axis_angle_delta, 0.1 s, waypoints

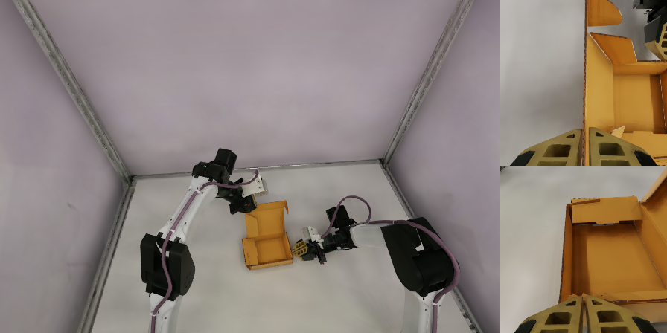R 328 -86 50, -5 93 -36, 100 5 -1, 0. L 444 41 171, 5 -61 -79, -100 -10 0, 1. Camera -41 63 884, 68 -2 -73, -7 -100 -3

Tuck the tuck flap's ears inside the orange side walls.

right position: -0.2 -0.3 1.9; rotation: 0.33 0.64 0.69 0.3
left position: -0.6 0.0 0.2; rotation: 0.85 -0.12 0.52 0.9; gripper: 0.0
